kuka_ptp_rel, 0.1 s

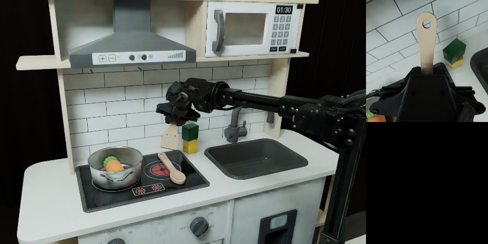R joints 18 1 4 -32 45 63, 406 72 236, 74 -15 -65, -39 -89 -23, 16. Camera -228 362 497, 84 -41 -36, -43 -90 2

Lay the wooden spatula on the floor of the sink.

PTP_REL {A1 -1.85, A2 -0.14, A3 0.07, A4 2.31, A5 0.64, A6 -1.41}
GRIP(0.0)
